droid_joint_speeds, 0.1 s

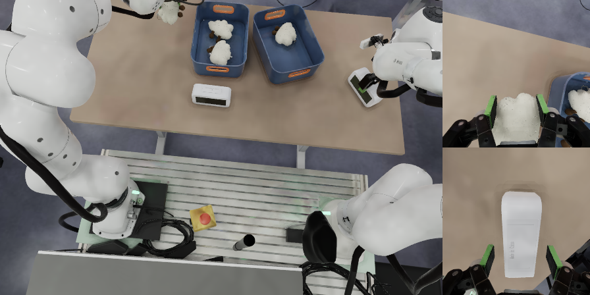R joints 55 -13 -62 -142 -16 133 -24, 457 -460 61, 0 -1 -100, 52 -85 0, 76. L joints 2 9 -16 -117 25 145 -45, 658 287 148, 41 11 -90, 28 -96 1, 57. Camera -145 28 987, 32 2 -95, 10 -99 1

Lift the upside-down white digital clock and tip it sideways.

[0.10, 0.15, -0.11, -0.06, 0.14, 0.16, -0.11, 0.13, -0.25, 0.05, -0.11, 0.04, 0.07, 0.02, -0.09, 0.79]
